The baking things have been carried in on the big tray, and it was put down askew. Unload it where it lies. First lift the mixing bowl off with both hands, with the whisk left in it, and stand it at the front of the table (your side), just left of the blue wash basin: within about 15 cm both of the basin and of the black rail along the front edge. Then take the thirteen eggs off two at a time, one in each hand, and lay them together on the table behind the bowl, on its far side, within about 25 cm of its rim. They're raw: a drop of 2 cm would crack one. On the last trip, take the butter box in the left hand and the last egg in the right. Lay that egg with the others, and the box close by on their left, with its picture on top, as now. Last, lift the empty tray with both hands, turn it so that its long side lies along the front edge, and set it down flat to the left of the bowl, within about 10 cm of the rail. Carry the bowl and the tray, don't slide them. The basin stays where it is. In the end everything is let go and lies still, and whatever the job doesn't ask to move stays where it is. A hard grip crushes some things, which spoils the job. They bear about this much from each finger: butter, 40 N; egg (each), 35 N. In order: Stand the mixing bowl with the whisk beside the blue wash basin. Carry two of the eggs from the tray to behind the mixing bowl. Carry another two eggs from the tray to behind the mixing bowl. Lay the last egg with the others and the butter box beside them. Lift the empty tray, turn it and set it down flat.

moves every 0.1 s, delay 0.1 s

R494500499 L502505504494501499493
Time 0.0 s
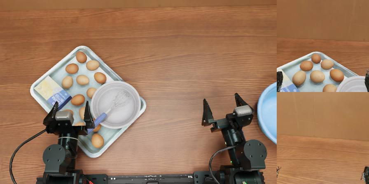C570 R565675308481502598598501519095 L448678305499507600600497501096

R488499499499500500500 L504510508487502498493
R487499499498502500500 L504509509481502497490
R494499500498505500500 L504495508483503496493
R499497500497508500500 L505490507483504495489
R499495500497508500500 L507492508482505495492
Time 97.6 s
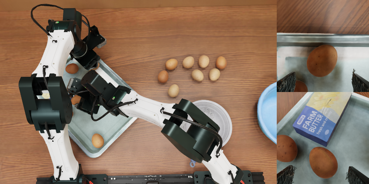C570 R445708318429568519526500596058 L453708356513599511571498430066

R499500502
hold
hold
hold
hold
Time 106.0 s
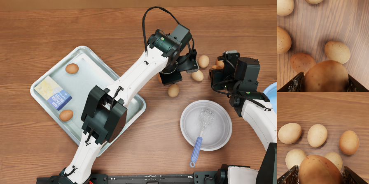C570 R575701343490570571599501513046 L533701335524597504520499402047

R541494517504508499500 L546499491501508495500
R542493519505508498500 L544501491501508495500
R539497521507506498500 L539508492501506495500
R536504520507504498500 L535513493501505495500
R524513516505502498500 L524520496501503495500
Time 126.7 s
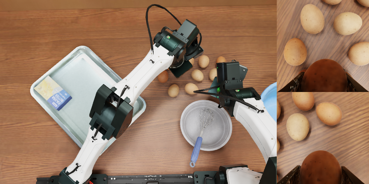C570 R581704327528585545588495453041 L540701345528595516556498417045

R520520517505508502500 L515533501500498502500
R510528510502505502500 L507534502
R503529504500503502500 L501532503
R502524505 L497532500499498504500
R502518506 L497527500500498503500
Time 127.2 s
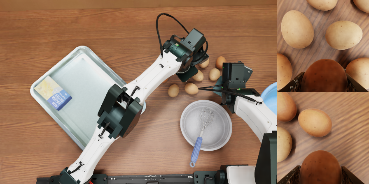C570 R587713330532583545585497447041 L546711344528595516556498417045

R502515506 L497526501500498503500
R501513506 L496525499499498504500
R501510506 L497519501500499503500
R500509506502501501500 L496520502500498503500
R499507507 L493521502500498503500
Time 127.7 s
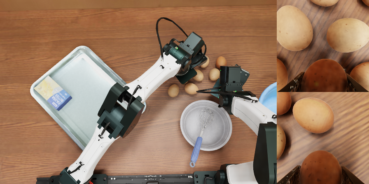C570 R587718330532584545584497446041 L546716345528594517556498417045

R498507507 L492521504500497503500
R498507507 L492519504499497503500
R499505507 L494513504500498503500
R499503507 L495513503500498503500
R499502506 L495512504500498503500
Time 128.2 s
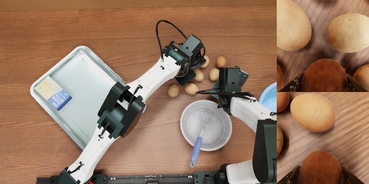C570 R587720330532583545584497446041 L546718344528595516556498417045

R498502506 L495513503500498503500
R498502505 L495512504500498503500
R498502503 L496510503
R498501503 L497505503
R498501502 L498500503
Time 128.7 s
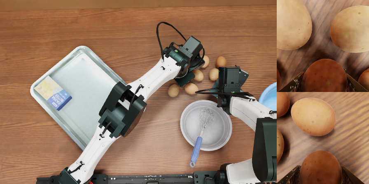C570 R587720331533582546583498445041 L545721344525595516557499418045

R498501502 L499500502
R498501501 L499500502
R498501500
R498501500
hold
R499501500499499501514 L500500501500500499514
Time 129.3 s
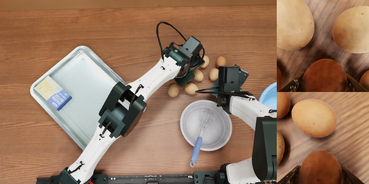C570 R587720332533582546583498444041 L544721345525595517557499418045

R499501500499499501509 L500500501500500499509
hold
R501493503 L500501498
R502493503 L501501498
R502493503 L500501498
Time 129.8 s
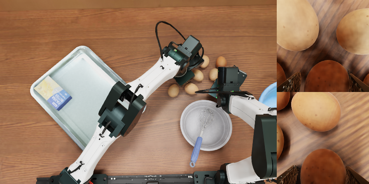C570 R586722331530584544584499446050 L544721346525595518558500418054

R502493503 L500501498
R502485509506500499500 L503494502502500499500
R502476515509500499500 L507487505503500497500
R502462518510500499500 L511471510506500495500
R502453519511500499500 L515455515508500493500
R495447510507497499500 L506441512507497494500
R488447501502495500500 L493437504504494497500
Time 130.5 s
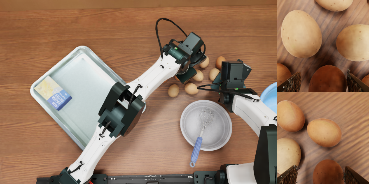C570 R586711335530580552584504446050 L546716348529593521558501419054

R477460493499492500500 L478446497501490499500
R470472491498489500500 L471444498503488497500
R466488484496487501500 L462448497503485497504
R465495482494486501500 L458460493501483499500
R463497481494485501500 L457473492500482500506
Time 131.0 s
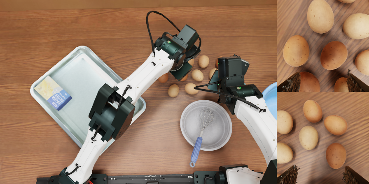C570 R576699330524583551590501456050 L536705346524595521568499426056

R463500481494485501500 L458479490500481500500
R462500482495484501500 L457480491501480500506
R462501482495484501500 L457477492502480500505
R461501482495483501504 L457476494503479499506
R460502483495483502500 L458477496504479498500
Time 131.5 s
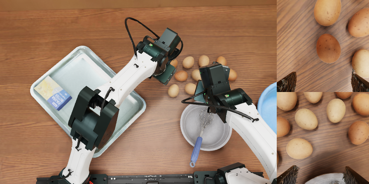C570 R561698321513587547597498476051 L519704341515597521583499444065

R459501484496483502510 L458478496505479498506
R458500484496483502508 L457480496504479499505
R458499485496483501500 L457480495504479499506
R458499485496483501500 L458481496504479499500
R458501485496483500500 L458482496505479499506
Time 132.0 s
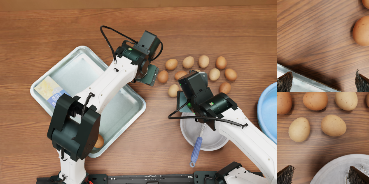C570 R545699314501590543600499499060 L502702338508597524595500468074

R458504484495483500500 L458483496505479499505
R459505484494483499500 L457483495504479499507
R459505483494483499500 L457484495504479499505
R459505483494483499500 L457484495505479499512
R459505483494483499500 L458485494505479500510
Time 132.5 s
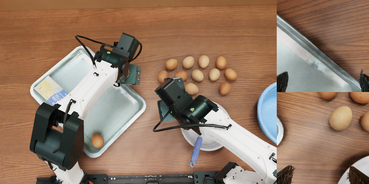C570 R528699307492593537597499522060 L485701336501597526600501494086

R459505483495483498500 L458485494504479500505
R458505482495482498500 L458485495504479500500
R458505482495482498500 L457486494504480500500
R459506482494482497500 L456487492504480501500
R459506482495482497500 L457487491503480501500
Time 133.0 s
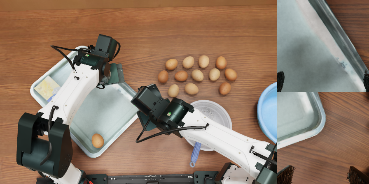C570 R511699300487595529590499544060 L468700334494596526598501521093

R459506481495482497500 L457488491503480501500
R459506481495482497500 L457488491503480501500
R459506481495482497500 L457489489502480501500
R459507481495481496500 L457489489502480501500
R459508480495481496500 L457489488502480501500
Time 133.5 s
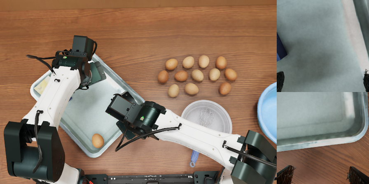C570 R494699294484596522578498563060 L451700332487596524589501546093

R458508480495481496500 L457489488502481501500
R459508480496482496500 L458489488502481502500
R459509480496483497500 L458490488502483502500
R462510481497486497500 L460491488502485502500
R473510486497490497500 L471491489502490502500
